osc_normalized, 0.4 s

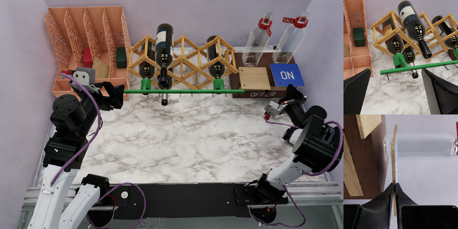R 390 -442 162, 96 27 0, 0 -2 100, 4. L 265 227 350, 96 -27 -5, -25 -95 20, 74. Camera -170 42 941, 49 -1 -87, -1 -100 0

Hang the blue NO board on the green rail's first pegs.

[-0.269, 0.245, 0.410, 0.510, 0.129, 0.135, 1.00, 0.146, -0.378, 0.038, -0.591, 0.342, -0.251, -0.11]
